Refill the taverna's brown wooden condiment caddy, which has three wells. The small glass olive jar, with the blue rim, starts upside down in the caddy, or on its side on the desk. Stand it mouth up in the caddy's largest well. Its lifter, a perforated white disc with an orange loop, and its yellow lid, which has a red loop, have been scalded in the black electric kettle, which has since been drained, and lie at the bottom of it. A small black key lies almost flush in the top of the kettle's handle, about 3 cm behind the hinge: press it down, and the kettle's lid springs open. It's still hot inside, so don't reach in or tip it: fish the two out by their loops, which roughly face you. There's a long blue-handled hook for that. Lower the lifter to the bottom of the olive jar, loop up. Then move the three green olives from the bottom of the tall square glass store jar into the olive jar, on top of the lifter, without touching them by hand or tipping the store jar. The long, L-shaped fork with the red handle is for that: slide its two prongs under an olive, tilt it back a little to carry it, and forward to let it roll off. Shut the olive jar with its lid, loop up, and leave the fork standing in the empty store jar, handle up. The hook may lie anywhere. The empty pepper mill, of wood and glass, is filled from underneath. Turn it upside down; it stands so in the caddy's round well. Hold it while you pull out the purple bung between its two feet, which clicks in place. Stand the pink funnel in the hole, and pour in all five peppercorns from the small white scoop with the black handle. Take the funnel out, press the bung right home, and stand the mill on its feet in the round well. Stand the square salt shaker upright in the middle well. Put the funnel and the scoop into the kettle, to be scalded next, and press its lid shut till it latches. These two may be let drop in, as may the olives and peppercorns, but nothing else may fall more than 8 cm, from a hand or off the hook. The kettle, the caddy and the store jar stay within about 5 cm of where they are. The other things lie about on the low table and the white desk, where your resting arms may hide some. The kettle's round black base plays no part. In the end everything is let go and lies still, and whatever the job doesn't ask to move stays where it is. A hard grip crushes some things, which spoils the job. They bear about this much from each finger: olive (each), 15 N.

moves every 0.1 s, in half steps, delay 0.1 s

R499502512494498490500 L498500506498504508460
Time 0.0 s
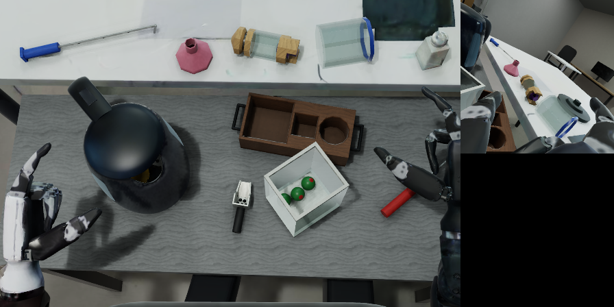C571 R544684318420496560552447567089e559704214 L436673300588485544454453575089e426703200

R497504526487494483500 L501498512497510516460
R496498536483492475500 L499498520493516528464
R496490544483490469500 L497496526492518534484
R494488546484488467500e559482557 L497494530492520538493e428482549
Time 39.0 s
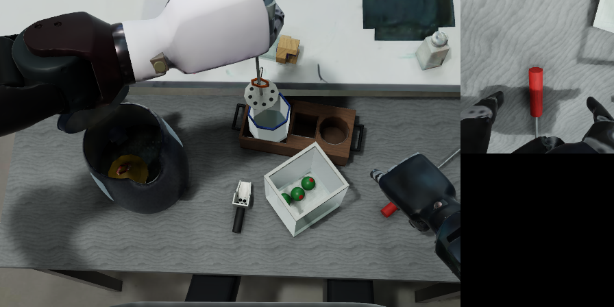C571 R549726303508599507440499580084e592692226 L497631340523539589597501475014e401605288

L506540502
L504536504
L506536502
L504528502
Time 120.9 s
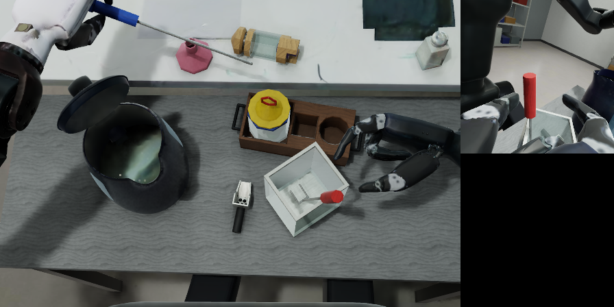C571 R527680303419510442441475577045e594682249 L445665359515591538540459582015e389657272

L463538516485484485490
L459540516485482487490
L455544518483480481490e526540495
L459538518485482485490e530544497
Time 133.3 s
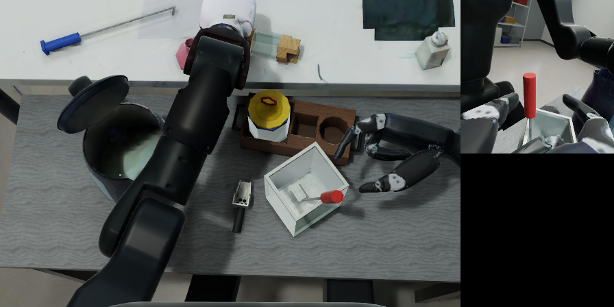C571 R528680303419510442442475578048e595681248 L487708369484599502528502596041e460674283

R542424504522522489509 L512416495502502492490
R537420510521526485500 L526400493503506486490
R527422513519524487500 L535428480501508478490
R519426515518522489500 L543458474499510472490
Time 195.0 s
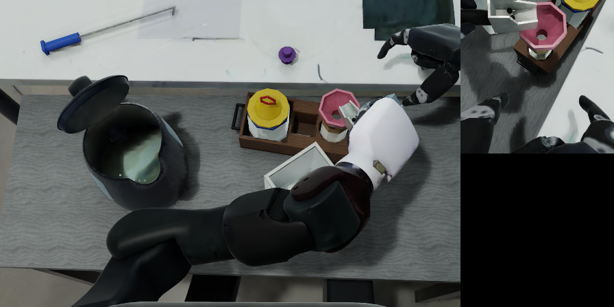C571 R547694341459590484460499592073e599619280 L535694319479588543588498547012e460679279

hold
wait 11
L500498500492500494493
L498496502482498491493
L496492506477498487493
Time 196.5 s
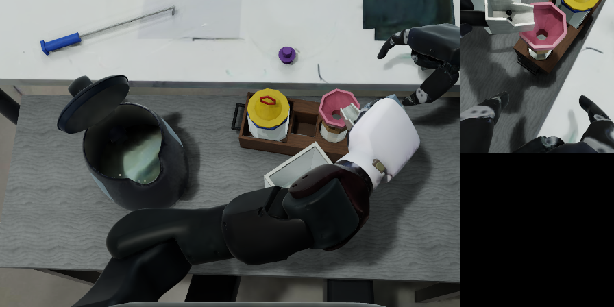C571 R547694341459590484460499592073e599619280 L536694318481590539588498547012e460679279

L494492510477498487493
L494490510481498489493
L491492514486496493493
L493490512488498493493
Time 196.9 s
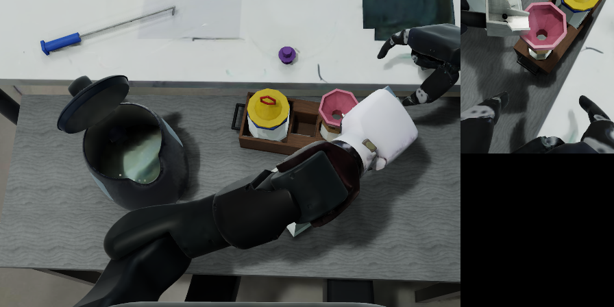C571 R547694341459590484460499592073e599619280 L536693317489596524588498547012e460679279

L493490512488498493493
L493490512488498493493
L493492512488498493493e485484517
L493492512488498493493e483482519
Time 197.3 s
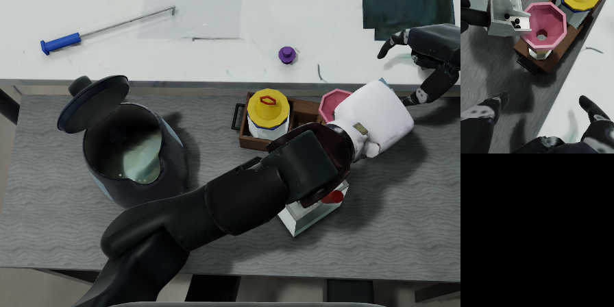C571 R547694341459590484460499592073e599619280 L536692318495599514588498547012e459678280

L489490517488498495493
L491490514488498495493
L493490514488496495493
L493492512488498493493
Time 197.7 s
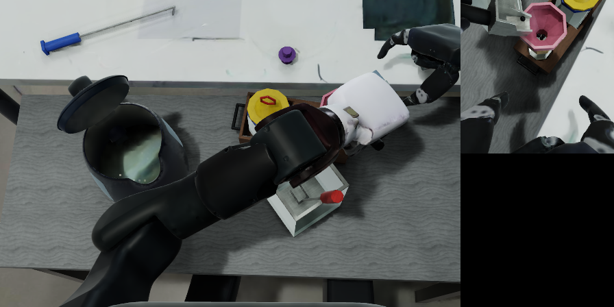C571 R547694341459590484460499592073e599619280 L535691319500600504588498547012e457676282

L493492512488498493493
L491490514486498493493
L491490514484498491493e483480519
L491488518481498489493e479478521
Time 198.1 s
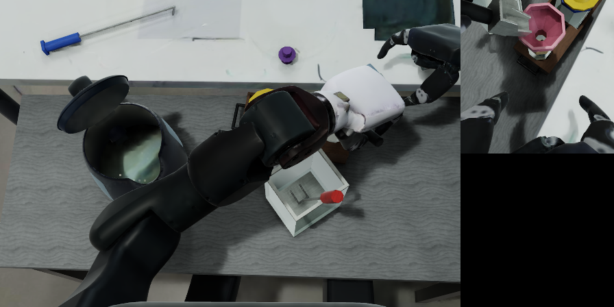C571 R547694341459590484460499592073e599619280 L535690319506600493588498547012e456675283

L485488523480496491493
L485488521478498491493
L487486521479498489493
L491490518490498494493
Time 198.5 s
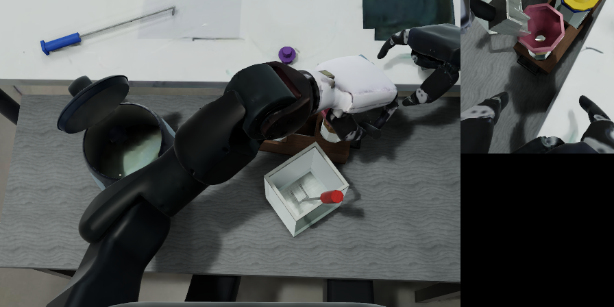C571 R547694341459590484460499592073e599619280 L534688321513597479588498547012e454672286

L493496512e490488510
L496496504
L494500506
L496498506
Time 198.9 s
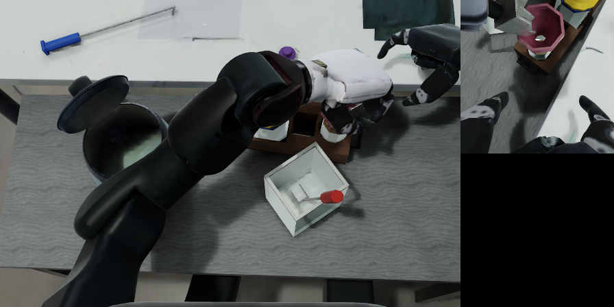C571 R547694341459590484460499592073e599619280 L533687322516595474588498547012e453671287

L496498504
L496498502
hold
hold
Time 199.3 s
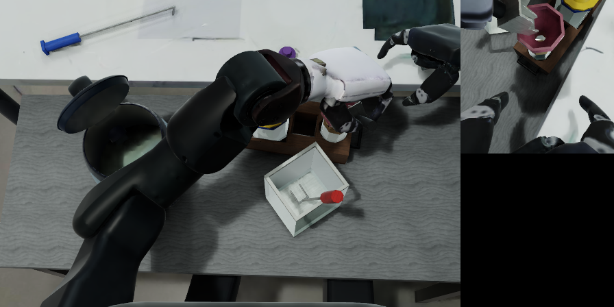C571 R547694341459590484460499592073e599619280 L533687323516595475588498548012e453671287

hold
hold
hold
hold
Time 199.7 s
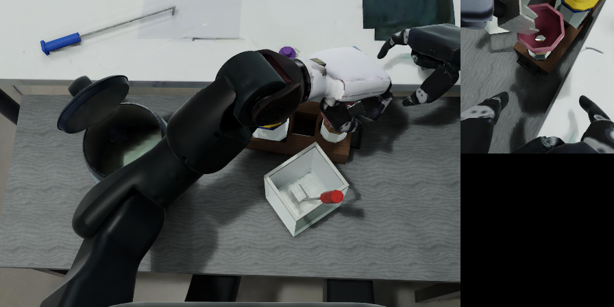C571 R547694341459590484460499592073e599619280 L533687323516595475588498548012e452671287

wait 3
R492500498504492496500 L478482497510502504493
R486500495508484492500 L456462496520504505493
R484498495506484494500 L456464498518504505493
R476494495508482496500 L452462498520504505493e445474519
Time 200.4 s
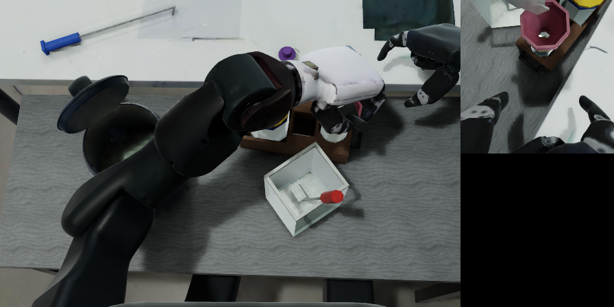C571 R548694341463592484457498590073e599619280 L529684322514597480589497546012e449670288

R474496495510476494500 L448456496524506507493e437466521
R470496493510474494500 L438448499528508509493
R478496497506484496500e496508502 L460466500518504505493
R478494499508484494500e496508502 L460468498518504505493
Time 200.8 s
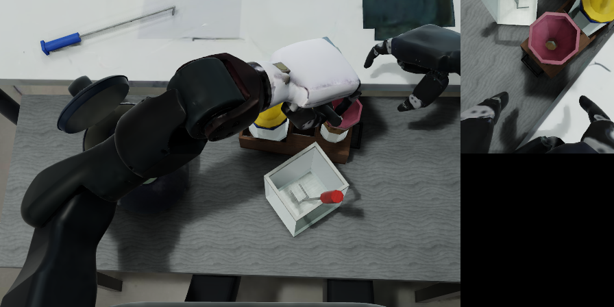C571 R543694339470594484443496582073e597618281 L519675322509599496591494542012e437664291

R478496497510480494500 L450462494522506507493e441460513
R478502491508478492500 L444456495526508507493e433450513
R467502488510470490500 L438456499534508508493
R459498488513464487500 L438458493539508510493
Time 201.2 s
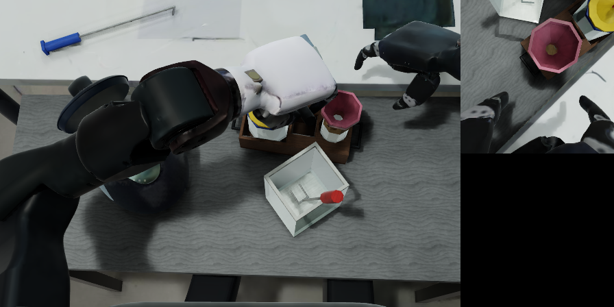C571 R541694338478597487432494573073e596619282 L510668320505599510593492537012e427659292

R455496488513462487500 L441470489541510510493
R455494490516462489500e479502513 L445480487543510510493e431472487
R455494490515462487500e479502513 L451494484541510510493e435482481
R457496488514464489500 L455504482541510510493
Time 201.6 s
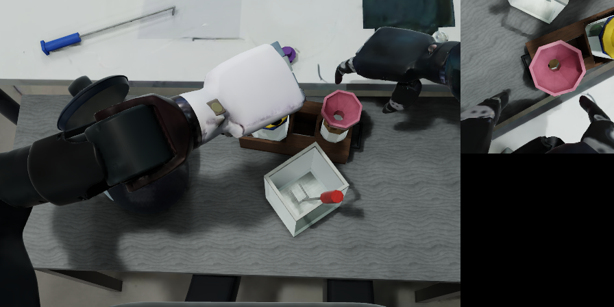C571 R536695336490599492417496556073e593618284 L500662319501594534595488530012e417654291

R459498484510466490500 L465514482538510508493
R463496488510470492500 L471528477537510510493
R474494495508482496500 L473534477537510510493
R484494499502492498500 L473536477534510508493
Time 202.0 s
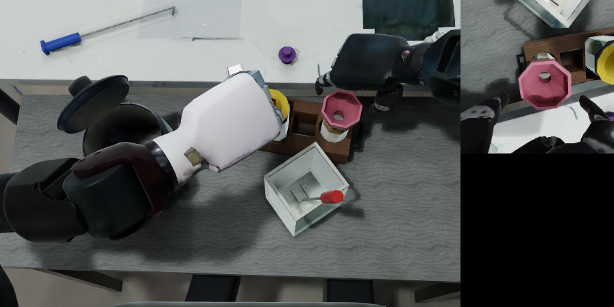C571 R530695334498600499407499537073e589618286 L493661317498580560597486521012e408655287

R492496498 L465538478534510508493
R494498500 L457540480534510508493
R496498500 L445538483533510510493
L435538485531508513493
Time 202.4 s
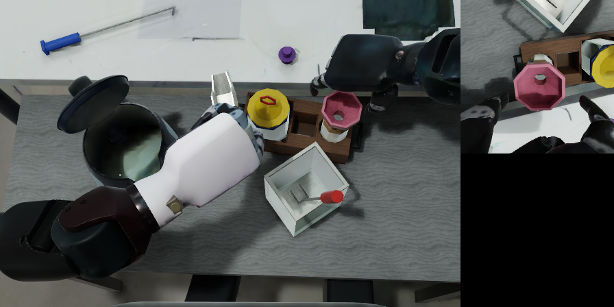C571 R528694334499600500406499534073e588617287 L487665315500556583599486509012e397662275

L424530494531506511493
L418528496527506511493
L430526499518502509493
L426520505516500507493
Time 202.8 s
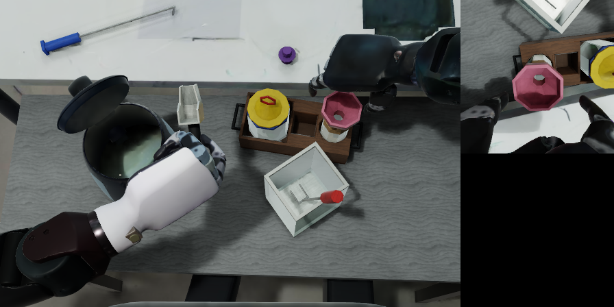C571 R528694333499600500406499533073e587617287 L474668313503536593600492500012e383662260

L424510506520502507493
L412510508522502509493
L436512507512500507493
L442526507510498506493
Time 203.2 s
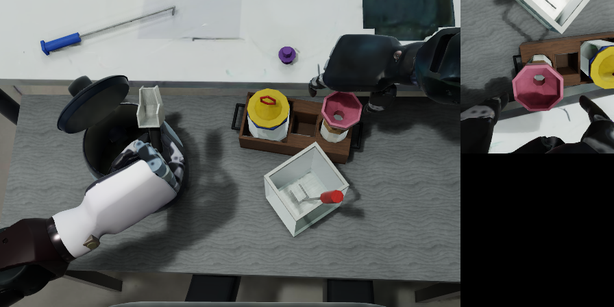C571 R528694333499600500406499533073e587617287 L464668313506523597600494495012e374657249

L450528506512502505493
L452536504510500506493
L464526504506498504493e496514464
L482528501e505528472
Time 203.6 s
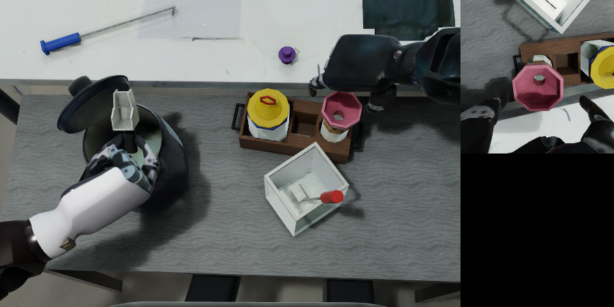C571 R528694333499600500406499533073e587617287 L454672315506514599600498494012e370654242

L492530500
L500532498
L500526498
L500522498e511530483
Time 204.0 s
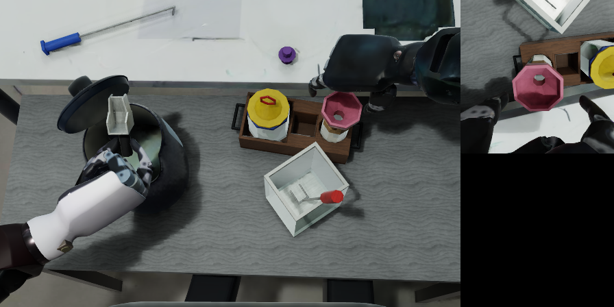C571 R528694333499600500406499533073e587617287 L451676315505513599600499495012e371658238

L500520498e513534479
L500522500
L498522500
L500516498
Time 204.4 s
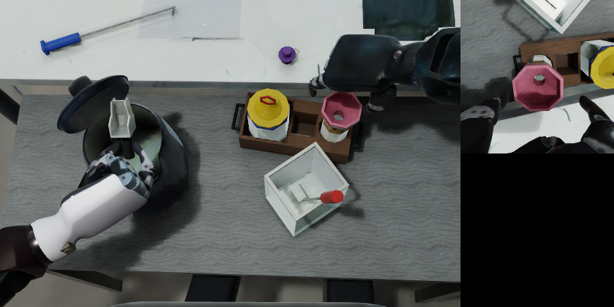C571 R528694333499600500406499533073e587617287 L452678315506513599600498494012e372662236

L500508498
L502506498
L502504500
L502504500
L502504500
hold
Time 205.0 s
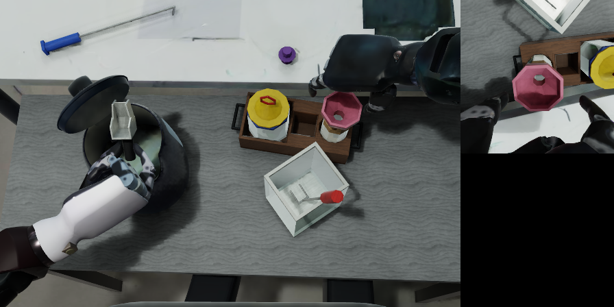C571 R528694333499600500406499533073e587617287 L451680315505514599600499495012e373663235

hold
hold
hold
R502514500500496500500 L500500500500500500540
R502526500500490500500 L500500500500500500540
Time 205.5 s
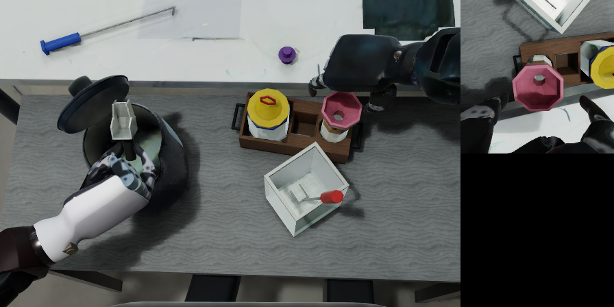C571 R528694333499600499405499532073e587617287 L452680315506513599600498495015e373664235

R502538502500492502500 L500500500500500500540
R504546500 L500500498500500500521
R504534498 L500502498500500500511e506512490
R502518496 Le506512490
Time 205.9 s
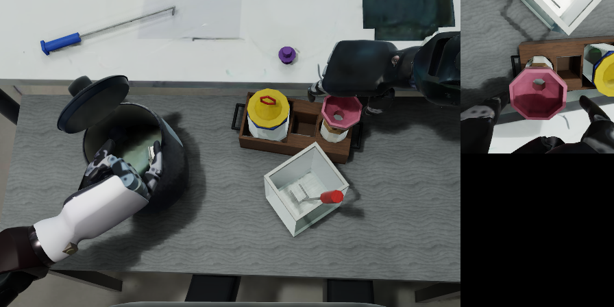C571 R528699334499600500404499528073e586621288 L452680315506513599600499495056e373664235

R500506500 L500488500
L500476500
L498470502
L496476504
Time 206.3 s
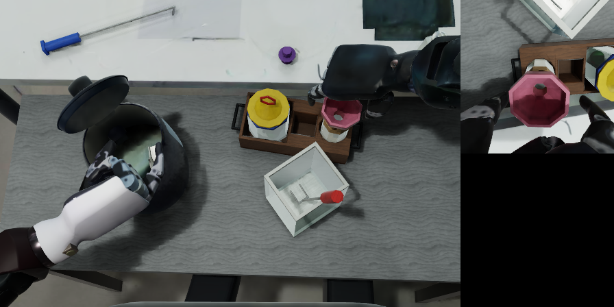C571 R528701333499600499404499528073e586622288 L452679314506514599600498494057e373664235

L496480502
L496482502
Re492490504 L496480504e498498498
Re492488504 L496480504e500500498
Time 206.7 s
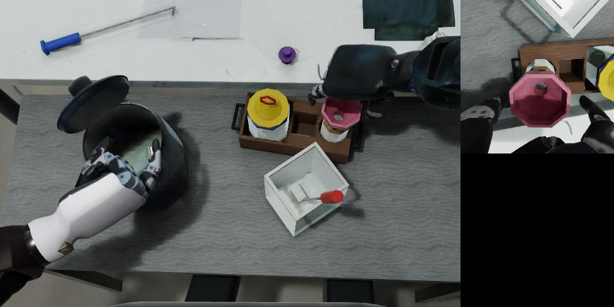C571 R528701333498600499404499528074e586622288 L452675315506514599600498494057e372662235

L498480502
R498494504 L500484500
R498496504 L498490502
L496494502
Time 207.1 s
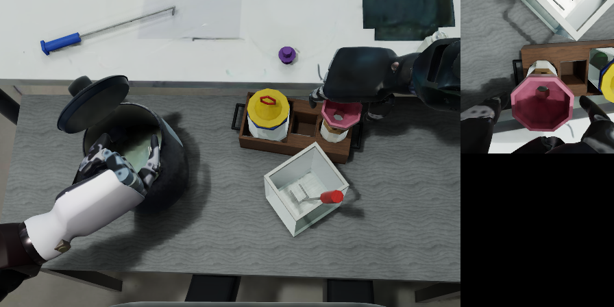C571 R528702333499600499404499528074e585621288 L452673315506514599600498494057e372662235

L496496502
L496498502
L496498502
L496498502
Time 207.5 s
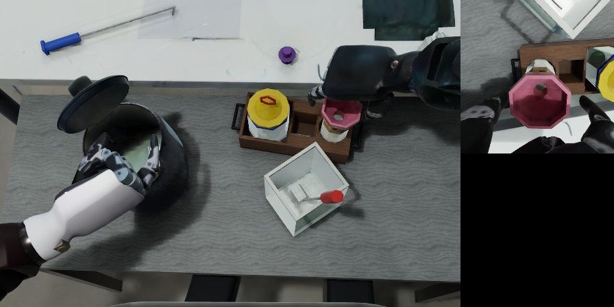C571 R528701333499600499404499528074e585621289 L452672315506514599600498494057e372662235

hold
hold
hold
hold
R502500500500500498460
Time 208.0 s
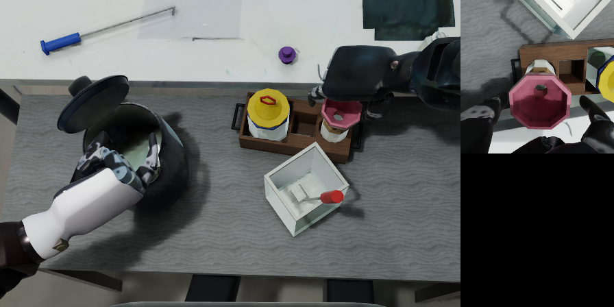C571 R528701333498600499404499528074e585621289 L452672315506513599600498495057e372662235

R504498500500500498460
R502498500500500500460
R502500498500500500460
R502500498500500500460
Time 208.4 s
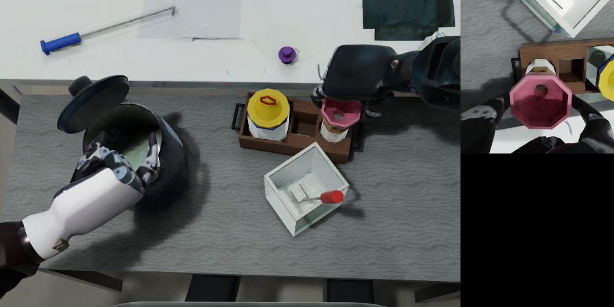C571 R528701333499600499404499528056e585621289 L452672315506513599600498495057e372662235

R502500498500500500460
hold
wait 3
R500490498 L496478506488496499460
R500478498 L493456512478492495460
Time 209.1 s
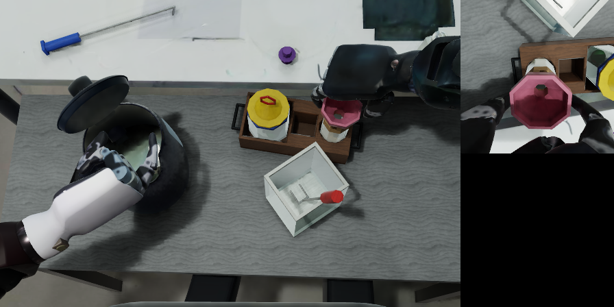C571 R528701333499600499404499528056e585620289 L451672315505517599600498496049e372661236

R500466500 L493426520476488493462
R502456502 L493416522472486491483
R488436499506500500490 L493414522474488491500
R474416493512500499490 L489416525474488493500
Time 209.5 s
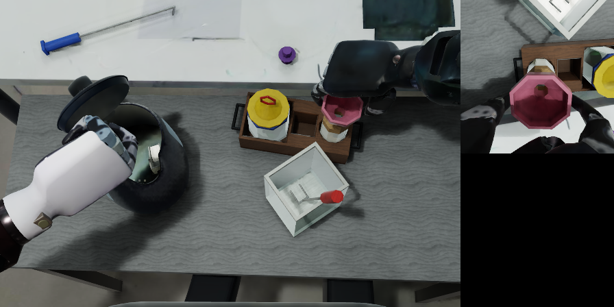C571 R528696332499600499404500528056e585617288 L449663318498540591599491507000e369652242

R449434486522498501490 L489436523478488493500e492424540
R431460481528496501490 L489446523484490495500e496432532
R424486469526494501490 L489462519482490495500
R422490464524494501490 L487468521482490495500
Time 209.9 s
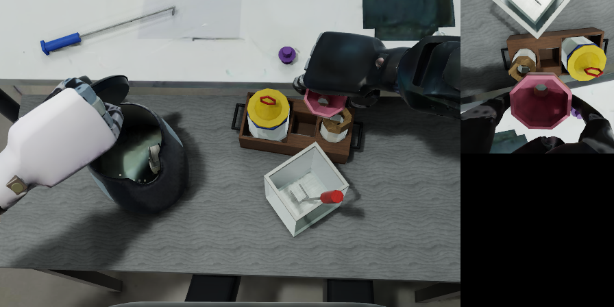C571 R520686331500599515405496530056e586610287 L448653320495557582598487516000e368640249

R416486460526492501490 L487474521480490493500
R422484462524490501490e471518515 L487478521480490495500e501458518
R424476462524488501490e473518513 L487482521480488495500e503456516
R430470465524490503490 L485482521478488493500
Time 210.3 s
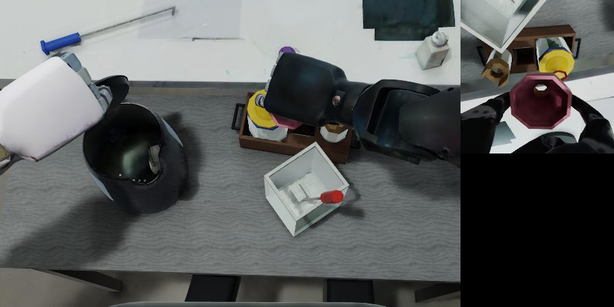C571 R507683327500594534404491525056e581611290 L446650323493571570596486524000e368633252

R438472463520490501490 L485484521482488493500
R434472465520490501490 L483488521482488493500
R436478465518492503490 L485496517476488493500
R440490463514492501490 L487496517478490493500
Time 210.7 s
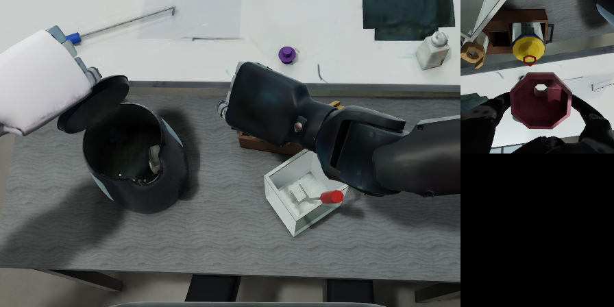C571 R495674324499585553402489517056e579621291 L443649326492582557593486534000e369628255

R430494467516490499490 L489498519480490493500e507476514
R421494472520490497490 L489502517478490491500e507478514
R419494472518490497490e430552511 L489504517478490493500
R417496472518490495490 L489506519480488493500
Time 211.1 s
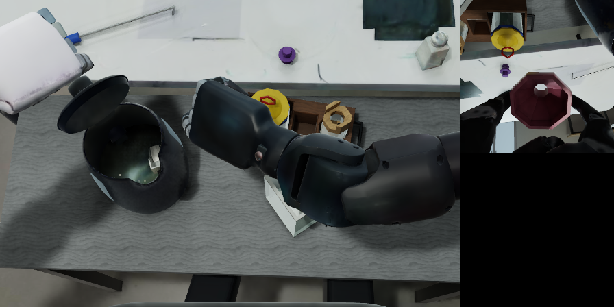C571 R484671320499576565401489511056e570632293 L440650328493591541590487543000e370625257

R415502476520490493490 L491512516478490493500
R415500480522490493490e416542502 L495516514476490493500
R413498482524492493490e416548496 L495520514476490493500
R413504482522492493490 L497524514476490493500
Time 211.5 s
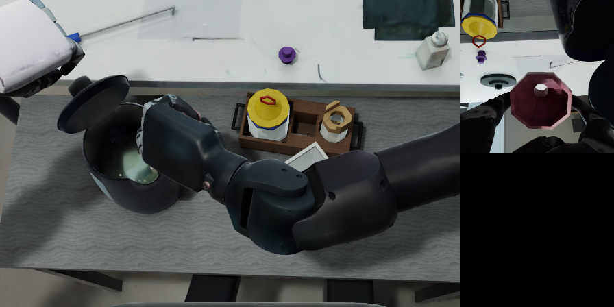C571 R471670317498566575400492505056e558637294 L438652330495596528586490550000e371625260

R413510480520492491490 L497528512476492493500
R425520483520492491490e427548481 L499534512474492493500
R437522487518494493490e445562477 L499538512474490493500
R455538486508498496490 L500536510478492495500
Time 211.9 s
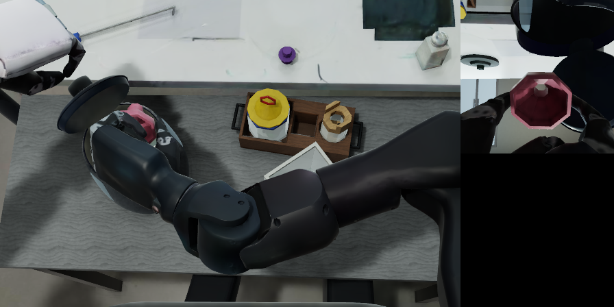C571 R455670315497551586400496498056e543644292 L436658331499600508582496558000e374626263

R473534489 L502524508486494497500
R486528495e491550478 L502518506490496496500
R494526498e501556476 L502516504490496496500e506496508
R500534498 L502518504490496498500e506496508
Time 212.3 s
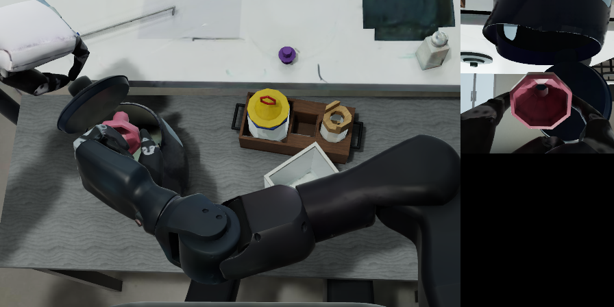C571 R451674314497548588400498497056e539652289 L436662332502600497579500561000e375628266

R500534498 L502514506492498498500
R500526500 L504508506494498496500
R500522500e501534482 L502510506494498498500
R500522500e501538480 L502512504494498498500
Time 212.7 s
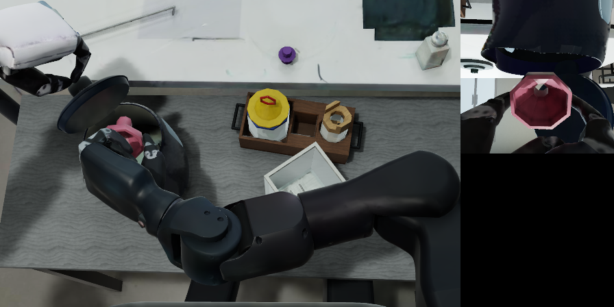C571 R451678314497549587400498498056e539657287 L436664333503600493578502562000e376627267

R500524498 L502512504494498498500
R500518498 L502508502
R498510500 L502506500
R498504500 L504504500
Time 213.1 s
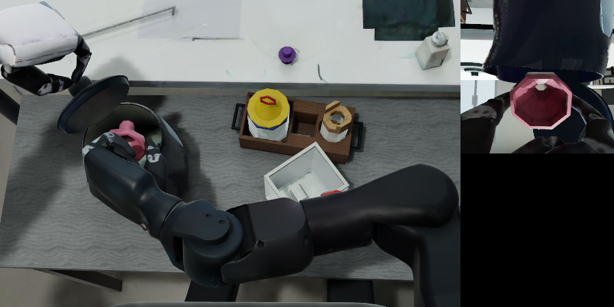C571 R451681314497550587400498498056e540661285 L436666333504599490577503563000e377628268

L504502500
L504502500
L504504500
hold
hold
